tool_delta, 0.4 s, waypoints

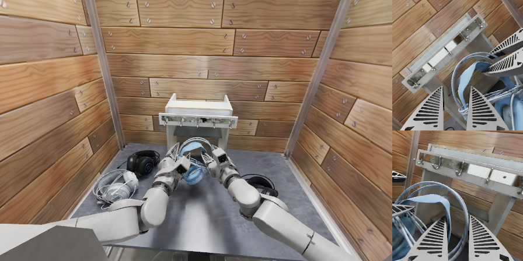R 70 453 628, -29 12 95, 90 -30 32, 48. L -52 427 589, 20 5 98, 71 68 -18, 59. Base. Camera 685, 1 48 88, 100 -2 0

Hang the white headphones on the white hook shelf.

R499500500500499500456 L484486455492491500516 B500500499
